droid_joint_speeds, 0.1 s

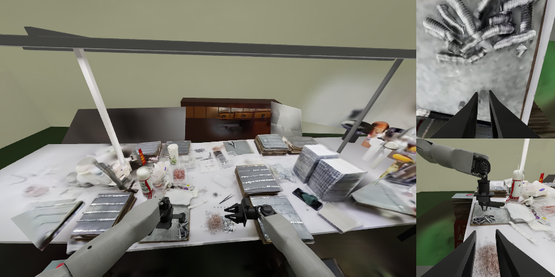R joints -13 -22 23 71 -26 13 77, 540 -60 137, 0 100 -1, 100 0 -1, 28. L joints 26 42 -49 -85 -35 30 75, 532 261 22, 0 0 -100, -100 1 0, 16. Torso joints -206. Base. Camera 150 57 828, 86 -2 -52, -1 -100 2

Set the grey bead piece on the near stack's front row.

[0.00, 0.00, 0.00, 0.00, 0.00, 0.00, 0.00, 0.69, 0.00, 0.00, 0.00, 0.00, 0.00, 0.00, 0.00, 0.98, 0.000, 0.000, 0.000, 0.00]
